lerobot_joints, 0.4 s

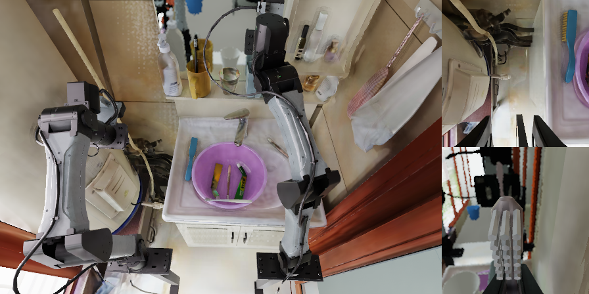R joints 21 112 139 -29 27 0, 522 -132 538, 99 -10 -2, -10 -99 2, 10. L joints 10 78 99 -84 4 9, 280 287 318, 46 1 -89, 1 -100 0, 32. Camera -121 -35 873, 57 3 -82, 4 -100 -1
{"right_j1.pos": 20.7, "right_j2.pos": 111.6, "right_j3.pos": 139.3, "right_j4.pos": -29.3, "right_j5.pos": 26.7, "right_j6.pos": -0.2, "right_grip.pos": 11, "left_j1.pos": 9.9, "left_j2.pos": 77.8, "left_j3.pos": 98.6, "left_j4.pos": -83.7, "left_j5.pos": 4.3, "left_j6.pos": 8.8, "left_grip.pos": 32}

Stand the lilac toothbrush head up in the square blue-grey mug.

{"right_j1.pos": 20.6, "right_j2.pos": 112.0, "right_j3.pos": 140.0, "right_j4.pos": -29.0, "right_j5.pos": 27.4, "right_j6.pos": 1.3, "right_grip.pos": 0, "left_j1.pos": 9.9, "left_j2.pos": 77.8, "left_j3.pos": 98.6, "left_j4.pos": -83.7, "left_j5.pos": 4.3, "left_j6.pos": 8.8, "left_grip.pos": 33}
